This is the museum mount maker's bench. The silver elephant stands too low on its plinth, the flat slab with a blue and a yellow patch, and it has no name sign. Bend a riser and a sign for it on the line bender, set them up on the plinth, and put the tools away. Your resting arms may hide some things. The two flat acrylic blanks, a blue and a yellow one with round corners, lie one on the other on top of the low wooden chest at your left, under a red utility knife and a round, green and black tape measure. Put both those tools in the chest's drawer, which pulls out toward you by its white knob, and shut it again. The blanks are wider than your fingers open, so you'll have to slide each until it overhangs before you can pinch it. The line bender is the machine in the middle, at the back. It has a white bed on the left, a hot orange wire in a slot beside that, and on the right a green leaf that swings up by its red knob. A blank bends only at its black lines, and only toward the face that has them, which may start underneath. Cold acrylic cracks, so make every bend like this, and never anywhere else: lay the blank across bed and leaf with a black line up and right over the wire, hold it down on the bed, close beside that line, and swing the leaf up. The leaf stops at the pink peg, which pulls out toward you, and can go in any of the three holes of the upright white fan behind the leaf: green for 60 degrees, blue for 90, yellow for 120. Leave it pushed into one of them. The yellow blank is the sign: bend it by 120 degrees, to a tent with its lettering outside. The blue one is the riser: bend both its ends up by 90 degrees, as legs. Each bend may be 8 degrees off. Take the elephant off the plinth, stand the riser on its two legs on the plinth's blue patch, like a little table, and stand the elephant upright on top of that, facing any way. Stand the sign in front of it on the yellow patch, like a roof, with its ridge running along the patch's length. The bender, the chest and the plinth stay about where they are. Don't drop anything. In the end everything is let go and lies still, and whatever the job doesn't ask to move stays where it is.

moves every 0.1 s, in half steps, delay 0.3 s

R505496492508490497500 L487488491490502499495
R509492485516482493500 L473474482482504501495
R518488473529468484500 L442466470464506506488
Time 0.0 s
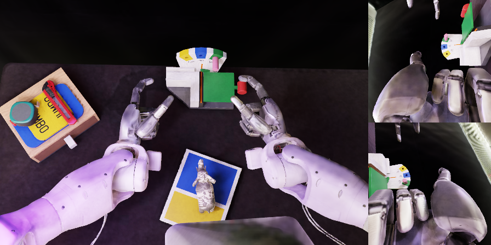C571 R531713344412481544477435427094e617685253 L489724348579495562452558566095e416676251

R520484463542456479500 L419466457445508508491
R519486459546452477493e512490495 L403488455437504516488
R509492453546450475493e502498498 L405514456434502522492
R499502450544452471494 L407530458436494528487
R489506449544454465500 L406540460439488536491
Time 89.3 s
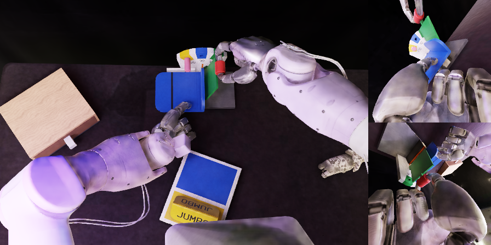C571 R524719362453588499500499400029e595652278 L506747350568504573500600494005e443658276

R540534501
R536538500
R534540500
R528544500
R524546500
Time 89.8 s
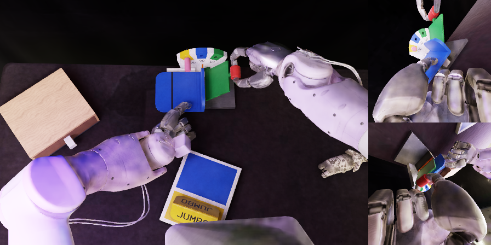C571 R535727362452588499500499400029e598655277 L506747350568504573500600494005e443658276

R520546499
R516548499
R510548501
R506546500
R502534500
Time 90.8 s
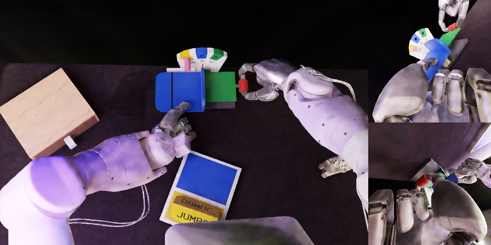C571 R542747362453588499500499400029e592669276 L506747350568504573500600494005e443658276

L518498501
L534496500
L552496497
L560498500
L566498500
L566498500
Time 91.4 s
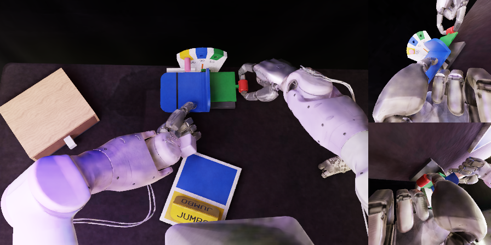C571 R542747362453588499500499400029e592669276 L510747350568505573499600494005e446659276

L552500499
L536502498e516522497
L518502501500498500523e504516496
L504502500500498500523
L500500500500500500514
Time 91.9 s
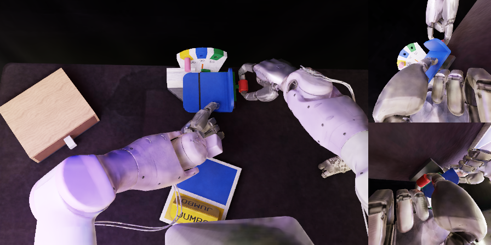C571 R542747362453588499500499400029e592669276 L524747350568505573499600494005e455662277

hold
hold
hold
hold
L480498501
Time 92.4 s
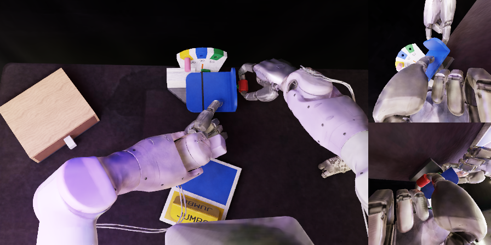C571 R542747362453588499500499400029e592669276 L527747349568505573499600494021e454664277

L460500499
L440500500
L430500499
L436500502
L448500501
L472500500500500500477
L492500499500500500477e488506495
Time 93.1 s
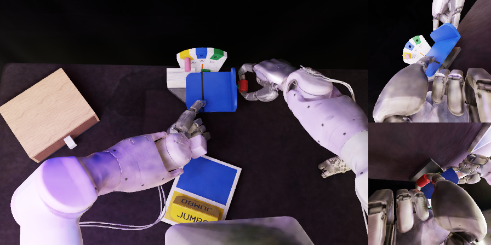C571 R542747362453588499500499400029e592669276 L514747349568505573499600494021e447661276

Le494506496
hold
hold
hold
hold
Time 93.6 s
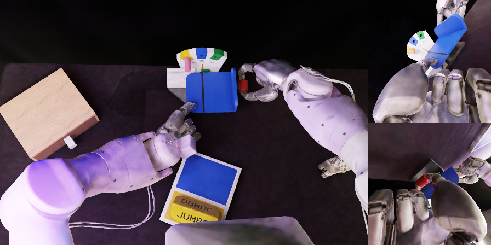C571 R542747362453588499500499400029e592669276 L509747349568505573499600494005e443661275

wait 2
R502490498
R504480498
R502466500
R500458500
R494456500
R490456499
R486456499
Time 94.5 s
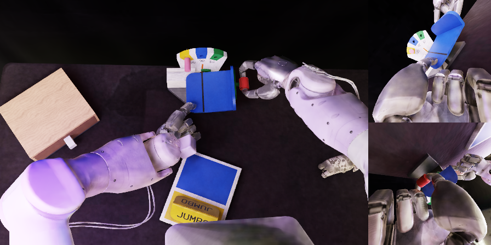C571 R542743362453588499500499400029e595666276 L509747349568505573500600494005e443661275

R482458499
R478460499
R474462498
R470464498
R468466500
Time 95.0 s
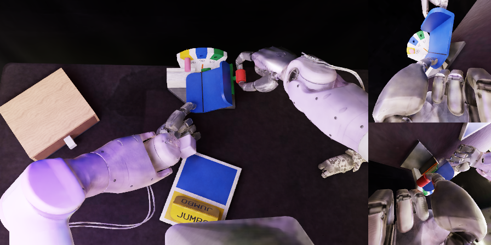C571 R538731362453588499500499400029e598658276 L509747349568505573500600494005e443661275

R464470500
R460474499
R458478499
R456482499
R456486499
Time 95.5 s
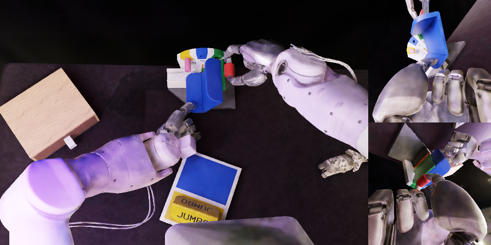C571 R528721362453588499500499400029e597652278 L509747349568505573500600494005e443661275

R456490499
R466496498
R476500498
R490500499
hold
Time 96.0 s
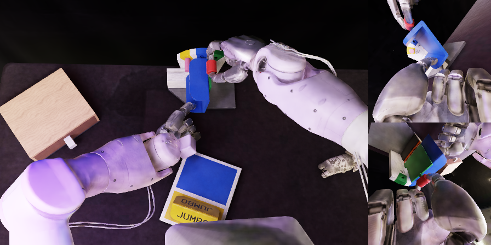C571 R517717361453588499500499400029e591651279 L509747349568505573500600494005e443661275

R510502499
R520502499
R534504500
R544508501
R548514501
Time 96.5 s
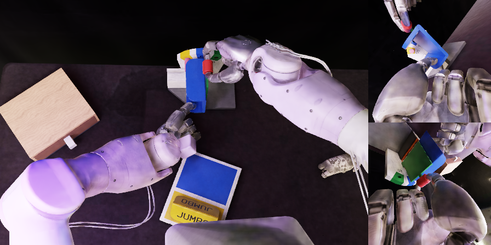C571 R516717361453588499500499400029e591651279 L509747349568505573500600494005e443661275

R548518501
R546522501
R546526501
R544532501
R540534501
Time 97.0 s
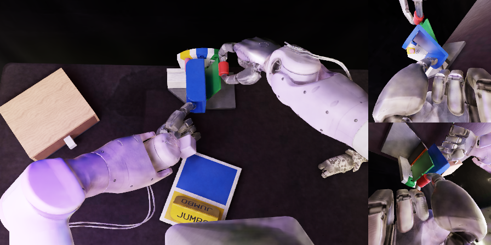C571 R527720361452588499500499400029e596652278 L509747349568505573500600494005e443661275

R536538500
R534540500
R528544500
R524546500
R520546501
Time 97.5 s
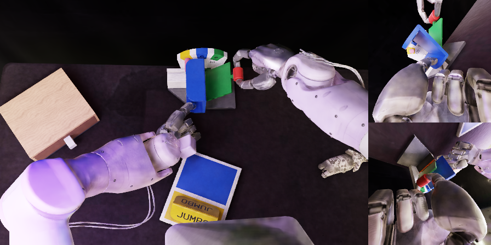C571 R536728362452588499500498400029e598656277 L509747349568505573500600494005e443661275

R516548501
R510548501
R506546500
R502534500
R498522500
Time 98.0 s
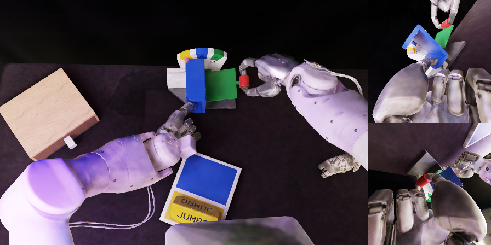C571 R542741362453588498500498400029e596664276 L509747349568505573500600494005e443661275

R498512500
hold
hold
hold
R500500500500498500521 L496500500
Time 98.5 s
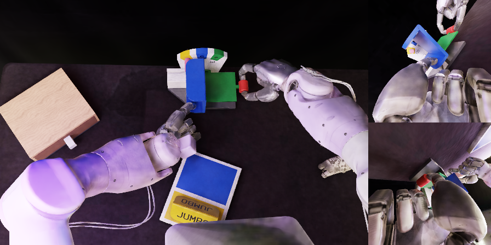C571 R542747362453588499500498400029e592669276 L509747349568505573500600494005e443661275

R500500500500498500521 L492500499
R500500500500500500514 L494500502500500500522
R504502500 L498500502500500500522
L498500500500500500514
hold
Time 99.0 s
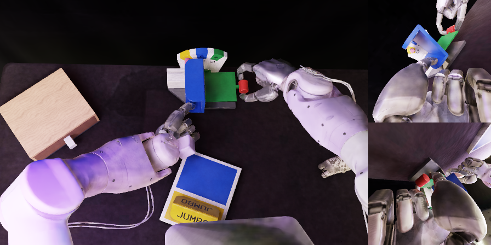C571 R541747362453588498501499400043e592669276 L508747349568505573500600494005e442661275

hold
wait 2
R510484501
R518466501
R524460502 L485498483
R522462499 L470498468
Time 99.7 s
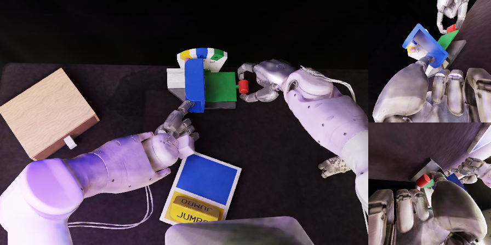C571 R542747362453588498501498400044e592669276 L508747349568505573500600494021e442661275

R514478501 L439486450498500502500
R506494502 L418472432496502506500
R500494496493504512500 L404448443493506512500
R501488492488510523500 L402430459489508515500
R503476488481518543500 L399424479489508517500e418418436
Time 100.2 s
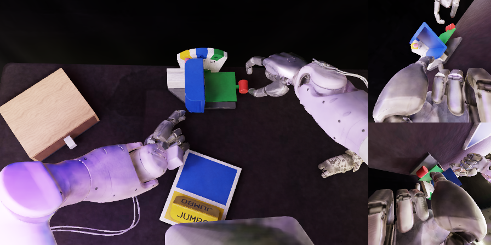C571 R546739362453588499501499400044e598663276 L501746342569506572499600493021e435657273

R501468484476524559500 L396428491489508517500e429430429
R503466482472530562496 L420448499491504511500
R501466482470530564500 L446464504493502508500
R499468480468530564500 L474484502
R498470476464530562500 L494494502
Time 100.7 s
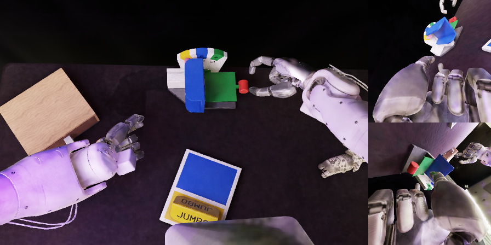C571 R546732359423564496489481402044e605667271 L473728332572523565484597483021e413636258

R496472472462530560496 L500500500
R492476469462530560500
R488482467460530559500
R486486465458530557500
R484492465456530555500
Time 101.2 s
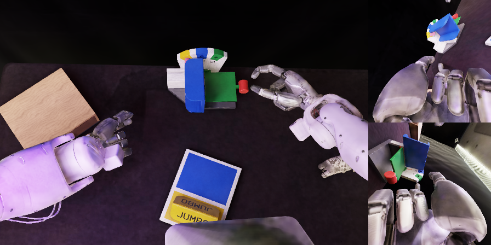C571 R545722354401510510486442420040e615674262 L468725332572527564481596481021e410632254

R480494463454528555500
R478498462452526555494
R478500464452526555494
R476502466452524555495
R472504468450522555500
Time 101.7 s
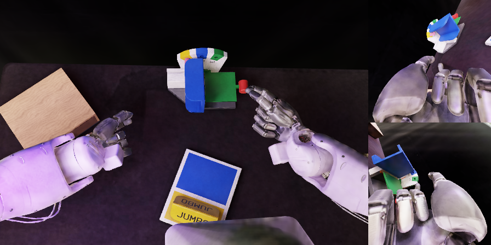C571 R542718346415469542508412452037e621680253 L468725332572527564481596481021e410632254

R468508474448522555500
R466510476448520553500
R463514482448518553500
R463518489448516555500e473542488
R460520495448514555496e469542490
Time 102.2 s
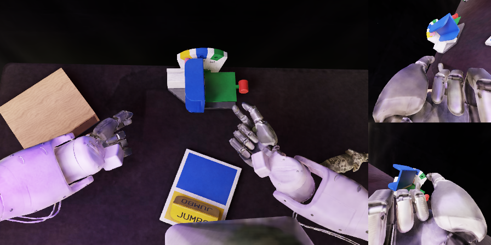C571 R536720339448462576549413490030e620687248 L468725332572527564481596481021e410632254

R460520497446514555500
R460520501446512555500
R462522505448510555500
R463522508450510555500
R463522508450508555500
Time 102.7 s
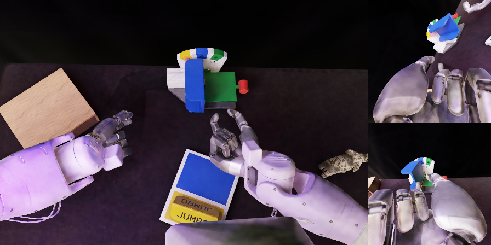C571 R527727337475487596586451515026e613696246 L468725332572527564481596481021e410632254

R472516504463506542500
R480510503476504526500
R490506501487500513500
hold
hold
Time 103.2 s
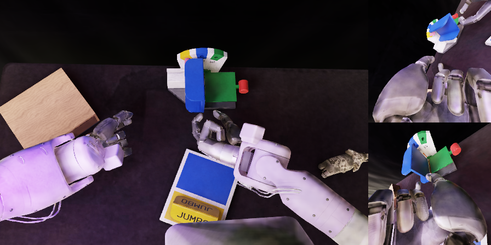C571 R518734338482518597598500518026e606702246 L468725332572527564481596481021e410632254

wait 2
R497502520
R493504540498502498500
R489504545
R489506545
R492502526500500500475
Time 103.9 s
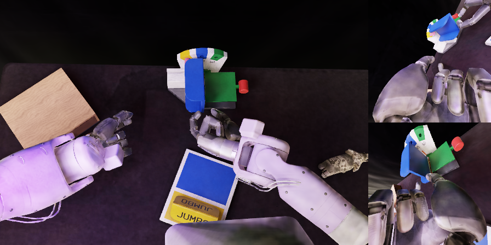C571 R517735341481521596598504518026e603703247 L468725332572527564481596481021e410632254

R498500506500500500475
R500502498
hold
hold
R501490484
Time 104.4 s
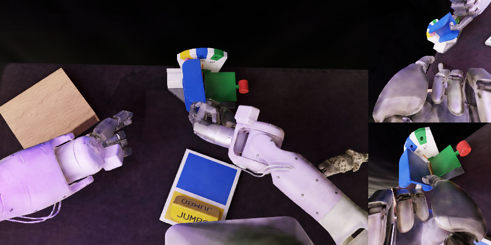C571 R516736348482522596598504517004e598702252 L468725332572527564481596481021e410632254

R500482468
R502484436509490489499
R504488408518480475499
R505486420529470462499
R506480440537460452499
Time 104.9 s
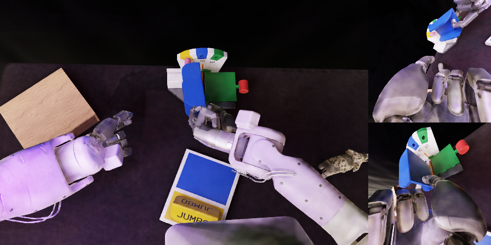C571 R516733343481521596598502519004e602702250 L468725332572527564481596481021e410632254

R512482447540458449499
R516486445538460446499
R520488445538460446499
R524490445540460447499
R528496444540462447499
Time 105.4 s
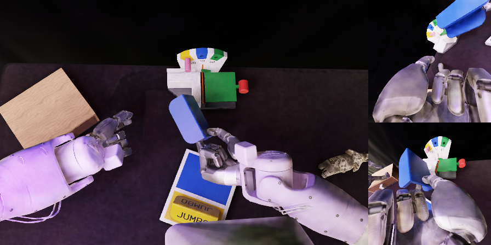C571 R517728326458506590582461541004e614695246 L468725332572527564481596481021e410632254

R530498442540462447499
R532504442540464447499
R534512442542466447499
R529542450539468451499
R525568458539470454499e503482508
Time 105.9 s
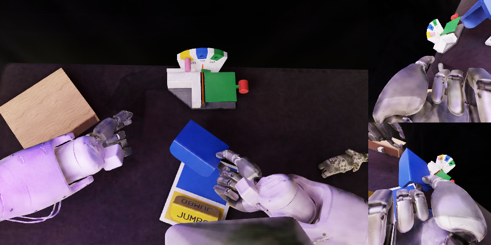C571 R523725310427506568527411536004e625683245 L468725332572527564481596481021e410632254

R512566475522484475499e495496514
R502554494504496494499
R498528498
R498506498
hold
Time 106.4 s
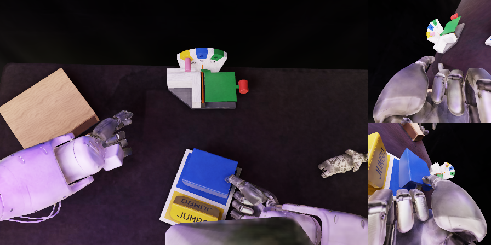C571 R528737299417516553487401510004e628678245 L468725332572527564481596481021e410632254

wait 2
R498500498
R496502496500502502499
R496504494
R496504494498502500499
R496502494
R498504496
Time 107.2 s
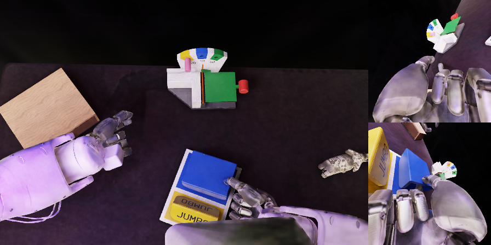C571 R527739299417516554488401510004e627680245 L468725332572527564481596481021e410632254

R500506498
R500504500
R500504500
R500504500
R500504498
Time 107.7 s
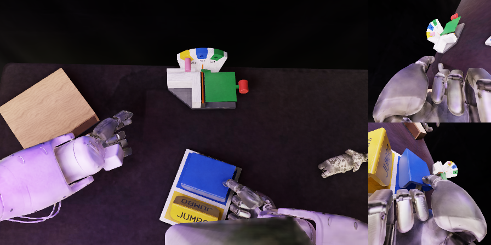C571 R527740298418517554487401511004e626681245 L468725332572527564481596481021e410632254

R500504498
R500506500
R500500500
R500500500
hold
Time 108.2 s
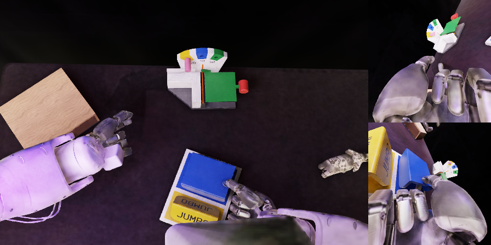C571 R527741298418516554488401511004e626681245 L468725332572527564481596481021e410632254

hold
R500502500500500500514
R500504500500500500509
R500506500500500500515
R500506498500500500511
R500504500500500500506
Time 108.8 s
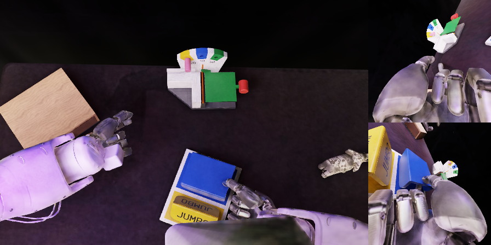C571 R527741298418516554488401511007e626681245 L468725332572527564481596481021e410632254

hold
R513500491
R527500482
R538498476
R542494475
